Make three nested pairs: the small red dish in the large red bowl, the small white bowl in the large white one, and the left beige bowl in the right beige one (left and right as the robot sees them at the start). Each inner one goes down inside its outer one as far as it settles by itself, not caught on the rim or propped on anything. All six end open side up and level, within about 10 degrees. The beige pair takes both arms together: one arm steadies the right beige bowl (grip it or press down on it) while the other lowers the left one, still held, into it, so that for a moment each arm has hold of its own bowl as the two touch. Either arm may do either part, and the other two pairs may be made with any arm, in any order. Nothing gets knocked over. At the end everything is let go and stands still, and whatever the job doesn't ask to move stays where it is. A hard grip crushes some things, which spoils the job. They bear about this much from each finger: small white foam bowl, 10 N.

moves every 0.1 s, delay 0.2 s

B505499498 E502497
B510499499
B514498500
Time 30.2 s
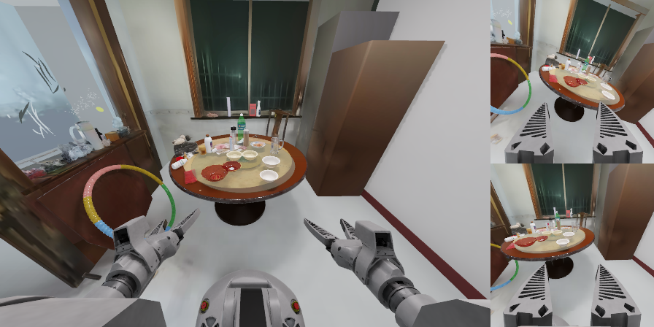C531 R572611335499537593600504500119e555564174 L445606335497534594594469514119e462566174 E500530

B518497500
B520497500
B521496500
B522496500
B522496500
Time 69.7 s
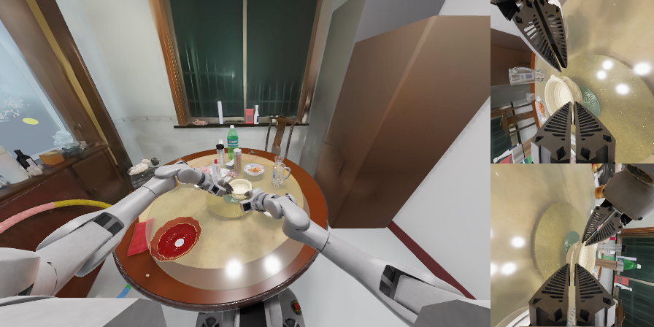C530 R502643398464556574477417552012e582601267 L481642411555569547445572458006e406569294 E500530

R507491500 L500505498
R506492501 L500503498
R506492501 L500503499
R506492501 L500502499
R506492502
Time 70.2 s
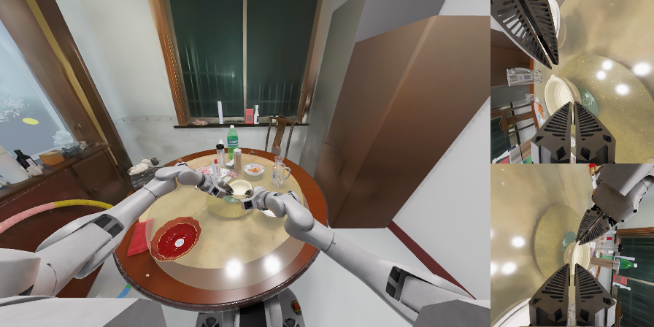C530 R503639396464556574477417552012e584601266 L481644410555569547445572458006e406569294 E500530

R506492502
R506492502
R506493503
R506495503 L500500500499500500514
R505496503 L500500500499500500506
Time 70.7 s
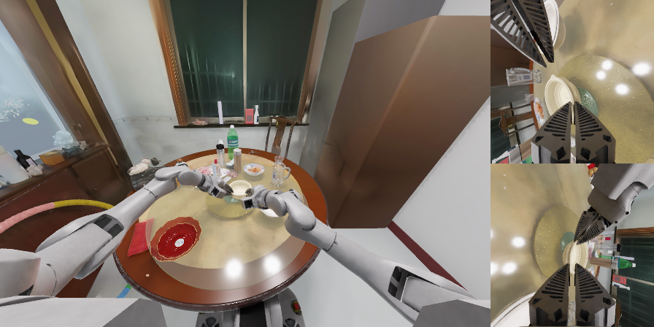C530 R503636395464556574477417552012e585600266 L481644410555569547445572458006e406570293 E500530

R505497504
R505497504
R505497503
R504498503
R502498502
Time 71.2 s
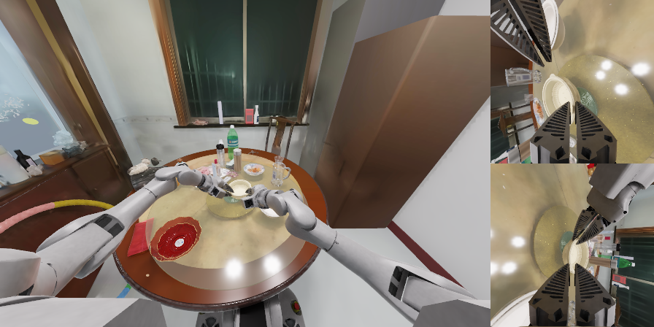C530 R504636396465556575478417552012e585600266 L481644410554570547444572458012e406569294 E500530

R501499501
hold
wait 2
R502493497500500500538 L496495496
R503486495500500500538 L492489493
R503483493500500501520 L487484490500500501538
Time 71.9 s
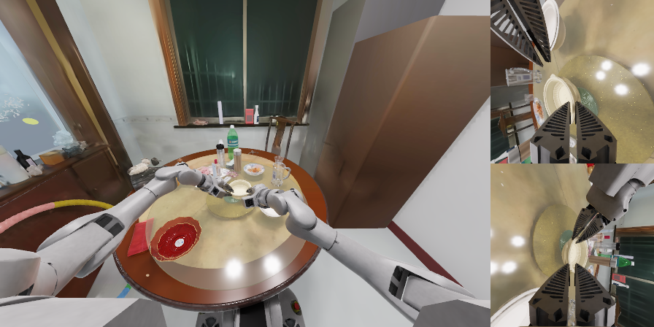C530 R505635396465556575478417552021e585600266 L481644409555570546444572458012e405569293 E500530

R502483493 L486481488500500501538
R502486492 L486475489500500500520
R502488494 L486475490
R502490495 L488478492
R501495497 L492489496
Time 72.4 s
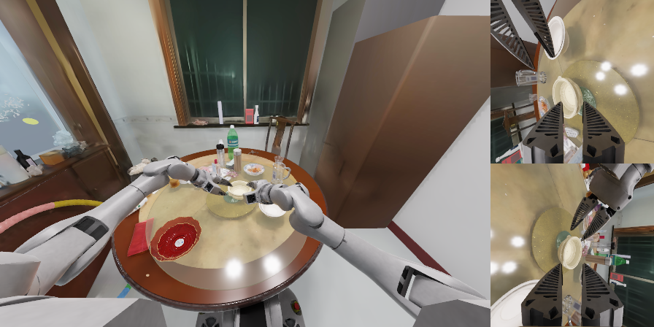C530 R506626393465556575479417552049e588599266 L476632404555569546444572459049e400567289 E500530

R501496498 L494491497
R501496497 L494489496
R500495497 L493488496
R500496498 L494491497
R501497499 L495493498
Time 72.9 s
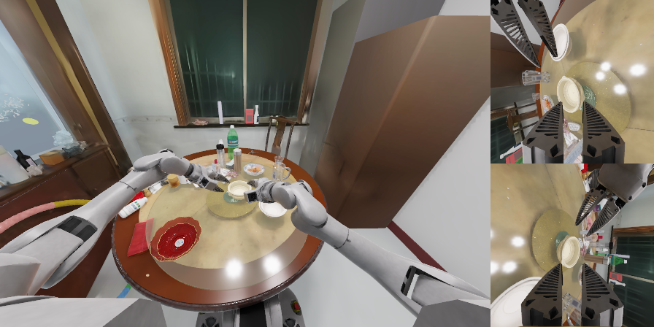C530 R507623392465556575478417552049e589599267 L473625402555570546444572459049e396565286 E500530

R501497499 L496495498
R500498499 L496496498
R500498499 L496496498
R500497499 L496496499
R500497499 L496496499e494492497
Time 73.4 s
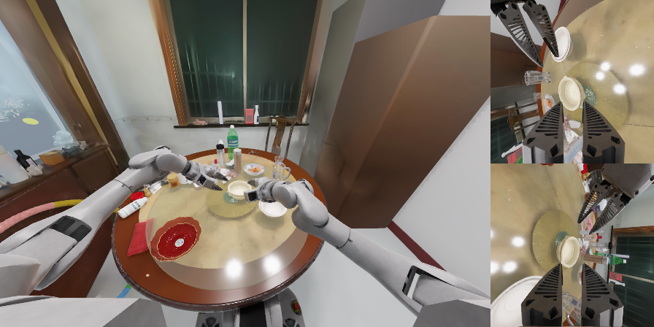C530 R507622391465556575478417552049e589599267 L472621401555570546444572459049e395564285 E500530

L497497499e494492498
L496496502
L498497502
L499498502
L500498502
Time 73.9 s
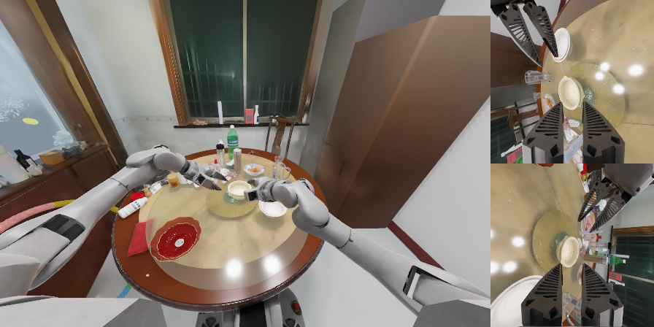C530 R507621391465556575478417552049e589599267 L471620400555570546444571458049e393562284 E500530

hold
hold
hold
hold
hold
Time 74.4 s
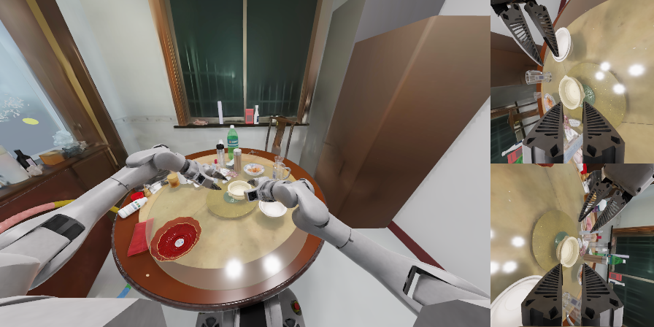C530 R507621391465556575478417552049e589599267 L471620400555570546444572458049e393562284 E500530

hold
hold
hold
hold
hold
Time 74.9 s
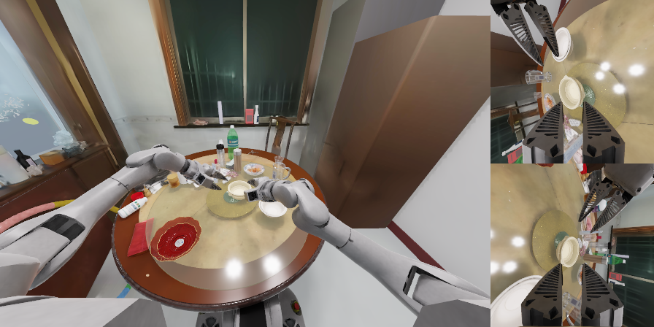C530 R507621391465556575479417552049e589599267 L471620400555570546444572458049e393562284 E500530

hold
hold
hold
hold
hold
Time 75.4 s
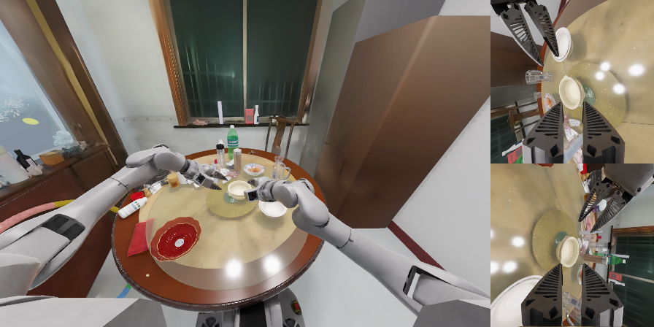C530 R507621391465556575479417552049e589599267 L471620400555570546444572458049e393562285 E500530

done
